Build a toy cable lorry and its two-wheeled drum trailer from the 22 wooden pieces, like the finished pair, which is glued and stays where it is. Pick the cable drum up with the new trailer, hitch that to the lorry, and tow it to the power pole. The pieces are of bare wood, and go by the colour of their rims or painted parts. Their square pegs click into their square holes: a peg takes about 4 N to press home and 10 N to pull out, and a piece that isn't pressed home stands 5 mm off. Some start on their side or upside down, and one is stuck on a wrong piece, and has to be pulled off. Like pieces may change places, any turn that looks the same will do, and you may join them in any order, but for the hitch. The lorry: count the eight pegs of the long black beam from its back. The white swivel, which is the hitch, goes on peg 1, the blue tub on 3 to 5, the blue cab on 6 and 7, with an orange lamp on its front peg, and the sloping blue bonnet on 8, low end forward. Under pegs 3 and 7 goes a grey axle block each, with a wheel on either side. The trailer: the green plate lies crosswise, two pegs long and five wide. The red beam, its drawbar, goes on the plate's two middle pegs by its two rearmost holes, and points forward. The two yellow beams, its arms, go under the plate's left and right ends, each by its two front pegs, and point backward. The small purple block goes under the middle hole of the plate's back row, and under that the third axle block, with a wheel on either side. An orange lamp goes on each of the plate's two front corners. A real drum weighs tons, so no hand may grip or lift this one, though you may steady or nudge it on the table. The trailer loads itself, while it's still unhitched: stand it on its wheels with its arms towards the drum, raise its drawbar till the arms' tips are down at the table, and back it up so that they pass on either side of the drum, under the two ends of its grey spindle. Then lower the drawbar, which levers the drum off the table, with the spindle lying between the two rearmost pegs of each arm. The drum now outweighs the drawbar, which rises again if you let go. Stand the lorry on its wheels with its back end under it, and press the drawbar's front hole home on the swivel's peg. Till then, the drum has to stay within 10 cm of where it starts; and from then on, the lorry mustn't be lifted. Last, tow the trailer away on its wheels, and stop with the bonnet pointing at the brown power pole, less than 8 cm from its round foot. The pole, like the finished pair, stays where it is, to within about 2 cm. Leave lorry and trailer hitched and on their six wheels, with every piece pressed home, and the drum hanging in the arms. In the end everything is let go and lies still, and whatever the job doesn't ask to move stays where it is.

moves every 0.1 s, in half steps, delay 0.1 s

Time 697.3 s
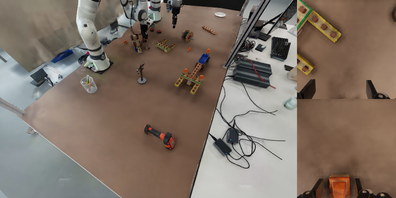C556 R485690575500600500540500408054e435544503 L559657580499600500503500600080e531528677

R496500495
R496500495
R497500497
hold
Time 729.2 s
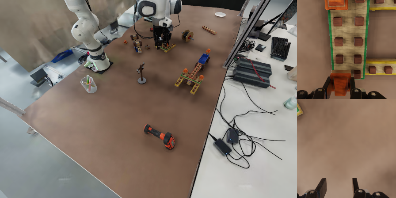C556 R514650480500600500533500405045e409525475 L540676529516598486568499573031e534554641

L501508489
L501504489
L501502492
L501500494
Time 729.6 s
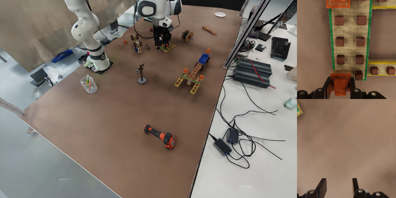C556 R514650480500600500533500405045e409525475 L540678527516598486568499573031e534555640

hold
hold
L501498504
L501500504
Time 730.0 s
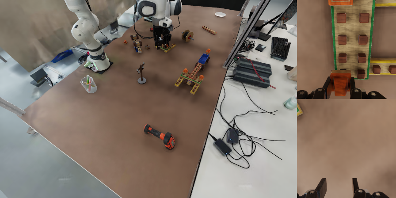C556 R514650480500600500532500405045e409525475 L540678527516598486568500573031e534555640

L501500504
L501500504
L501500504
L501500504
L499500506
L499500506
L498500504
L500498503
hold
hold
L500498503
L500500503
hold
hold
hold
L500502503
hold
hold
hold
L500502500
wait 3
L500502497
L500504497
L500506497
L499506498
L499508498
L497506497
L499506496
L499504496
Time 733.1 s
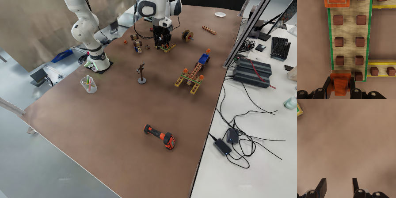C556 R514650480500600500532500405045e409525475 L540679528516598487568499573031e534555640

L499504496
L498504494
L498504494
L498504494
L499504496
L501504494
L499504496
L499504496
L500504497
hold
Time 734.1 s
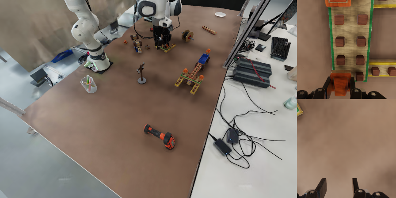C556 R514650480500600500532500405045e409525475 L540679527516598486568499573031e534556639

L499504496
L499504496
L499504493
L498504491
L498504491
L498504491
L499504493
L498502494
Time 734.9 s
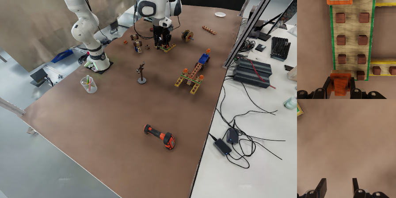C556 R514650480500600500532500405045e409525475 L541679527516598486568499573031e534556639

L498500494
L499494493
L499490498
L500492503
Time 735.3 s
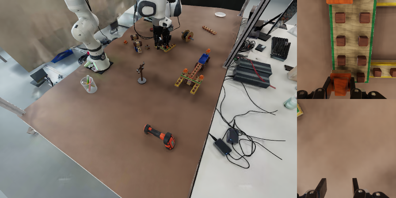C556 R514650480500600500532500405045e409525475 L540680526516598486568499573031e534557639

L501492504
L501492504
L501492504
L501492504
L501492504
L501492504
L501492504
L501492504
L501492504
L501494504
L501494504
L499496506
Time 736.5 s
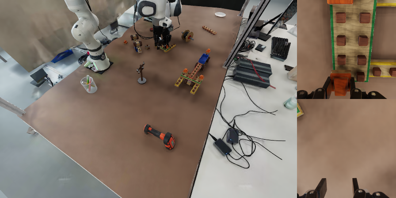C556 R514650480500600500532500405045e409525475 L540680526516598486568500573031e534557639

L501498507
L501500507
L499502508
L499502508
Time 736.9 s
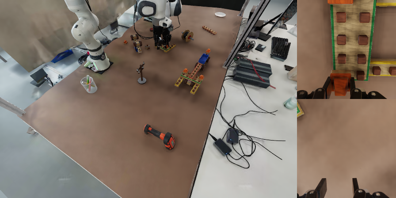C556 R514650480500600500532500405045e409525475 L540679526516598486568500573031e534556639

L499502508
L499502506
L499502506
L499502506
L501502504
L501502504
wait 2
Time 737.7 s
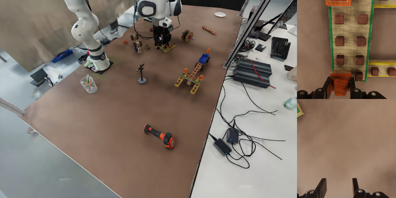C556 R514650480500600500532500405045e409525475 L540679527516598486568499573031e534556639

hold
hold
hold
L499506498
L499508498
L499510498
L499512498
L499516498
L499518498
L498522501
L498528501
L497532503501502502490
L498538504
L497542505
L495548507503502503490
L496554508
L495558509
L496564511505500503490
L495568512
L495568512
L495568512
L495568512
L495568512
L495560509
L496550508504500502490
L497540505
L497532503501500502490
L498524501
L499516498
L499514498
L499510498
L499506498
L499502498
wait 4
L499502498
L497502497
L497502497
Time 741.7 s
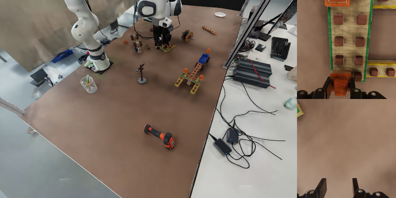C556 R514650480500600500532500405045e409525475 L541679527516598487568499573031e534556639

L497502497
L499502496
L499502496
L499502496
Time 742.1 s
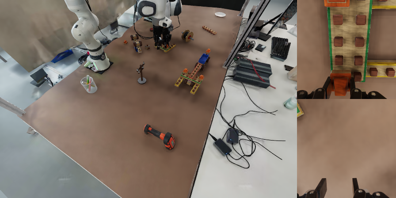C556 R514650480500600500532500405045e409525475 L541679527515598487568499573031e534556639

L499504496
L499504496
L499502496
L499502496
L499502496
L499502496
L499502496
L499502496
L499504496
L499506496
L499508496
L499510496
L500512497
L499514498
L498520501
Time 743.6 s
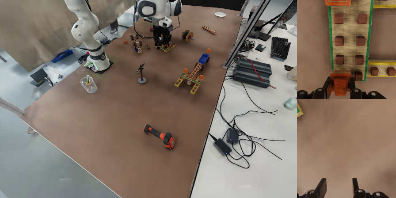C556 R514650480500600500532500405045e409525475 L541679527515598487568499573031e534556639

L498526504
L497530505
L498536507
L496542508
L498546510
L496552511503500500490
L496556511
L496562514
L494568515
L496572517
L494578518
L494578518499502506490
L495578519495502509490
L495578519499502511490
L495578522506502513490
L498556517511500509490
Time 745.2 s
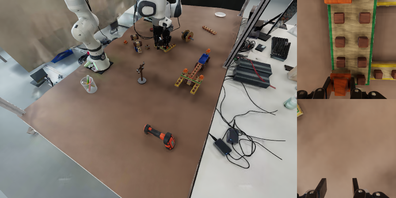C556 R514650480500600500532500405045e409525475 L540682527514598486569501573031e535557638

L500500500500500500490
hold
L500498500
L500498503
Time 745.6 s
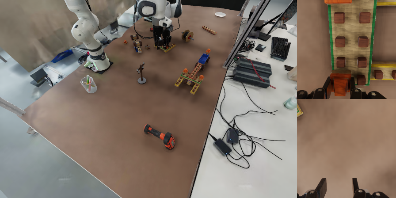C556 R514650480500600500532500405045e409525475 L540682527513598487569501573031e535558638

L500496503
L501494504
L499492506
L499492506
L499496506
L499498508
L499502508
L499504508500500500490
L498508510
L499510511
L499510511
L499510511
L499510511
L499510511
L499510511
L499510511
L499510511
L499510511
L499502508
L499492506
L499492506
L499492506
L499492506499500498514
L499492506499500498514
L499492506499500498514
L501492507499500498508
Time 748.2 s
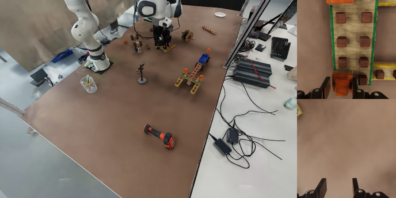C556 R514650480500600500532500405045e409525475 L540682526513598487569501573045e535558638

L502492506
L504492507
L504492507
L504492507
L504492507
L504492505
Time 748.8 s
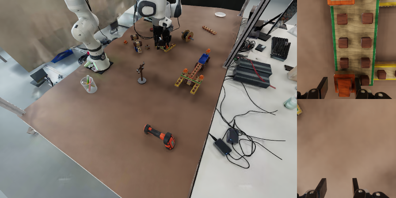C556 R514650480500600500532500405045e409525475 L540682527513598487569501573045e535557638

L504494502
L503496500
hold
L499484498
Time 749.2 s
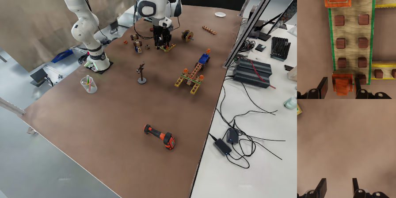C556 R514650480500600500532500405045e409525475 L540681528513598487569500573045e535556639

L494466499
L499434508498492501509
L505408519498486504509
L525392536499472506507
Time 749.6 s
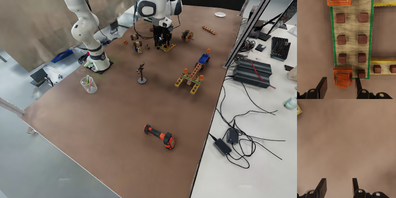C556 R514650480500600500532500405045e409525475 L541676527514598485568502573051e534554641

L545384557502460509500
L558402566503454510500
L565424571502452512500
L546454558503462510500
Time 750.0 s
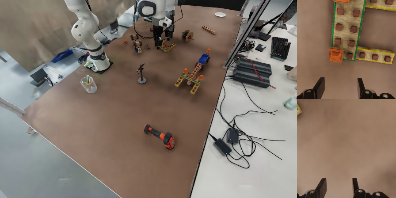C556 R514650480500600500532500405045e409525475 L548660532514598485554506584054e534545649

L546476558503462510500
L549486558503458510500
L537492547503466510500
L544494549502464509500
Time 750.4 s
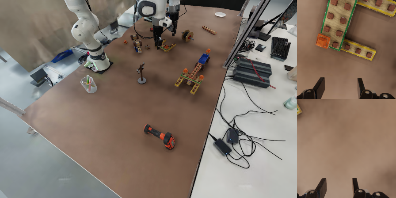C556 R514650480500600500532500405045e409525475 L557655539513598486536508593054e535540656

L551494551501460510500
L539496543501466510500
L546498545501464510500
L551498546499460511500
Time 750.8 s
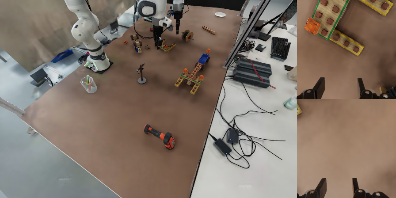C556 R514650480500600500532500405045e409525475 L567654547513599489516509598054e536537660

L539500535499468508500
L548500538498464510500
L552498540498460510500
L540498532496466508500
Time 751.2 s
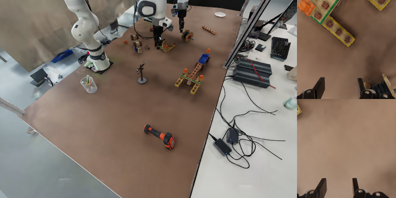C556 R514650480500600500532500405045e409525475 L576655554511599491497510599054e537536662

L547498534496464508500
L549500537496462508500
L539500528496468508500
L547500531496466508500
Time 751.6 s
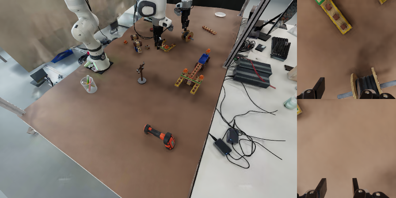C556 R514650480500600500532500405045e409525475 L584654560511599492480510598054e538535665

L552500535496460508500
L540500526496468508500
L547500531496464508500
L552500535496460508500
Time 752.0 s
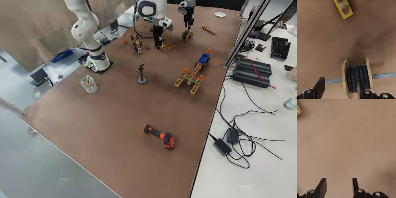C556 R514650480500600500532500405045e409525475 L593654567510599493463510592054e540534667

L540500526498468507500
L548500530498466507500
L551500533498462507500
L540500526498468507500
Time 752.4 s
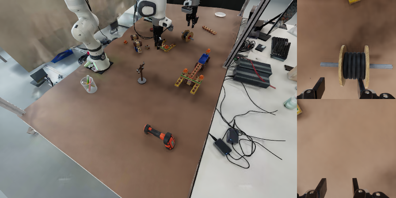C556 R514650480500600500532500405045e409525475 L602654573509599493447511584054e541534668

L547500531499464508500
L551500536498460510500
L539500528499466508500
L547500531501464510500
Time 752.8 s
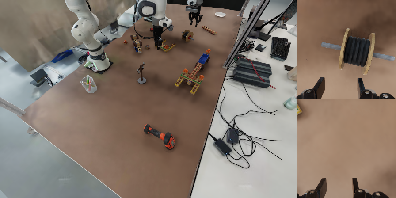C556 R514650480500600500532500405045e409525475 L611654579509599494432511572054e543534670

L551500533501462510500
L539500525501468510500
L549500527501466510500
L556500529501462510500
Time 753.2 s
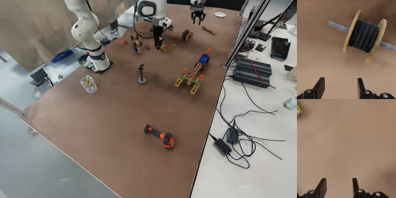C556 R514650480500600500532500405045e409525475 L619654586509599494420510559054e545534671

L545500520502468509500
L552500522503464510500
L559502524502460512500
L550504513502468512500
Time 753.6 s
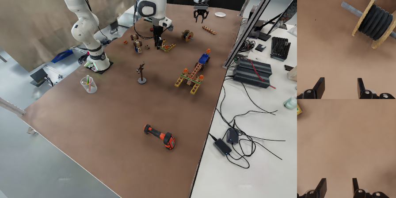C556 R514650480500600500532500405045e409525475 L628653594508600495409509541054e547534672

L559508518502464512500
L566512520503462510500
L555512509502468509500
L561512514502466509500
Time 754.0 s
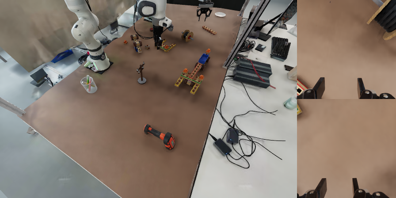C556 R514650480500600500532500405045e409525475 L636653600507600496404508525054e549535673

L567512517502462512500
L556512511502468512500
L564512514501464510500
L569512518502460509500
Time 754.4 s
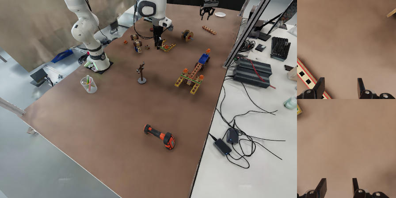C556 R514650480500600500532500405045e409525475 L644653606506600497400506508054e552536672

L556512508502468509500
L563518513503464510500
L568524516502460512500
L556524508502468509500
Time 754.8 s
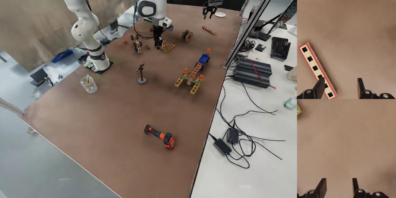C556 R514650480500600500532500405045e409525475 L653653612505600498401505489054e556539671

L561536511502466509500
L563546513502464509500
L554544505501468510500
L554556505501470510500
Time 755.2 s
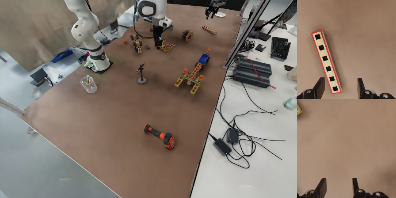C556 R514650480500600500532500405045e409525475 L662657619504600500405504469054e561543670

L548562501502470509500
L546564498502472509500
L539562494501476507500
L532556489501482507500
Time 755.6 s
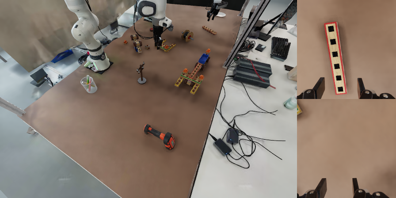C556 R514650480500600500532500405045e409525475 L667663623503600501410503456054e565547668

L528550487499486506500
L526542484499488506500
L523536481498490507500
L519530479497494505500
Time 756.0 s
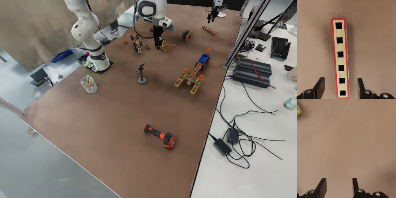C556 R514650480500600500532500405045e409525475 L670668624502600502414502449054e568551666

L516530479498496504500
L512530480
L512534477
L512534477
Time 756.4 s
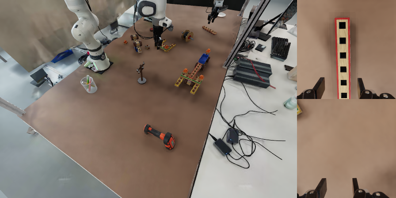C556 R514650480500600500532500405045e409525475 L671670625501600502415502447054e570552666

L514530476
L514526476
L514522476
L514520476
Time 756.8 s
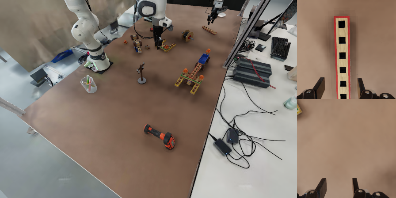C556 R514650480500600500532500405045e409525475 L671672625501600502415502447054e570553665

L514518476
L514518476
L512516477
L510512481
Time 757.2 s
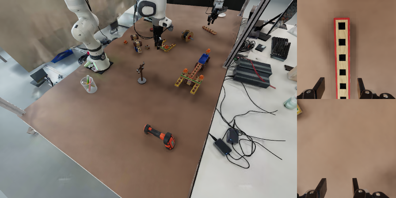C556 R514650480500600500532500405045e409525475 L672674624500600502415501447054e571555664

L507504486
L502498493
L499494498
L494492502
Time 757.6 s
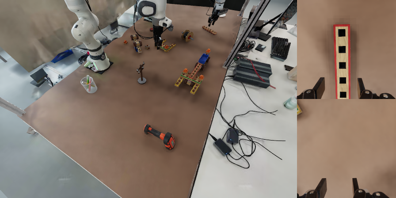C556 R514650480500600500532500405045e409525475 L673675622501600501415501447054e573557664

L493494504
L490496503
L491496502
L491496502
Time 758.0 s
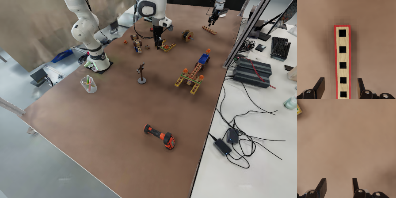C556 R514650480500600500532500405045e409525475 L673675622500600501415501447054e573557664

L494496502
L494494502
L495494504
L497496503
L495498504
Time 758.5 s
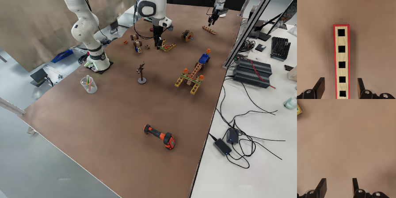C556 R514650480500600500532500405045e409525475 L673674622500600501415500447054e573557664

L495500504
L495502504
L497502503
hold
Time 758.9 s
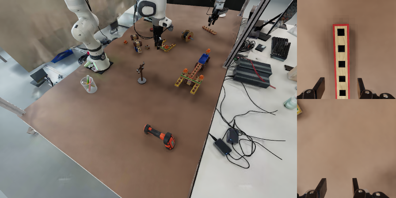C556 R514650480500600500532500405045e409525475 L673674622500600501415500447054e572557664

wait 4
L504514499
L504526499
L506538498500498500500
L512548495
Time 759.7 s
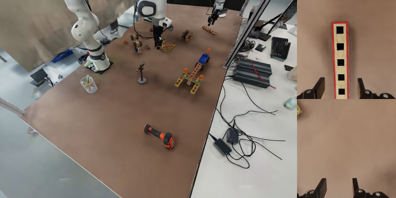C556 R514650480500600500532500405045e409525475 L672675623499600501415500447054e572557664

L516552494
L519554492
L524552491496498495500
L524548491498498494500
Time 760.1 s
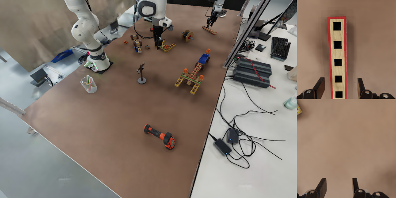C556 R514650480500600500532500405045e409525475 L670680623497600502415499447054e573558663

L524538491498500494500
L522534489
L522532489
L522528489
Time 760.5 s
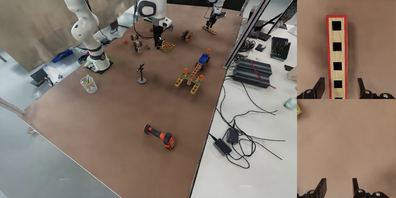C556 R514650480500600500532500405045e409525475 L671684623498600501415499447054e574560663

L522528489
L522528489
L522530489
L522530489
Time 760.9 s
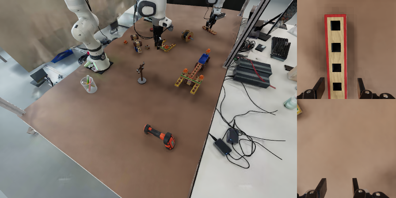C556 R514650480500600500532500405045e409525475 L671686623498600501415499447054e575561662

L524526491
L524522491
L524518491
L522516489
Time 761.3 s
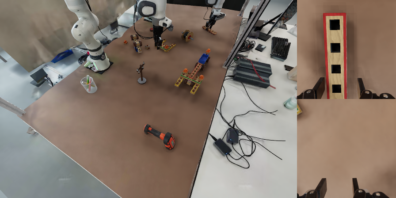C556 R514650480500600500532500405045e409525475 L671687623498600501415499447054e575562662

L521514490
L516512492
L510506494
L506502498
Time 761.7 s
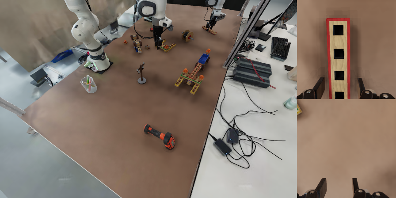C556 R514650480500600500532500405045e409525475 L673689622500600501416500447054e576564662

hold
hold
L498496501
L496498501
